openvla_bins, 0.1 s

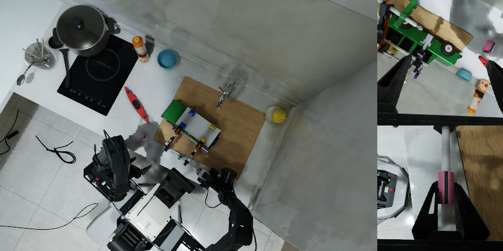R 58 237 1384, -60 -34 72, 59 -79 12, 18. L -224 180 1316, 59 -33 74, -81 -29 52, 92. Camera 1458, 1 -16 -99

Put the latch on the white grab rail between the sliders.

127 127 126 124 130 129 0 128 128 128 128 128 128 255
